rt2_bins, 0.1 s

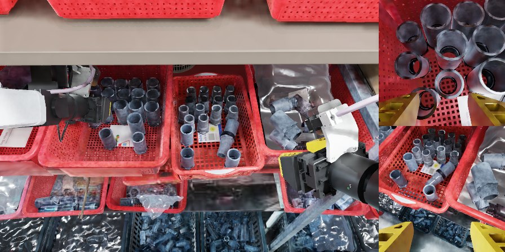R 282 -200 214, 71 33 -63, 41 -91 -2, 50. L 502 236 85, 66 -12 -74, -19 -98 -1, 44. Camera 52 -5 617, 58 -1 -81, -1 -100 0

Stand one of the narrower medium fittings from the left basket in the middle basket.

0 128 128 128 128 128 128 119 131 127 127 127 125 126 135
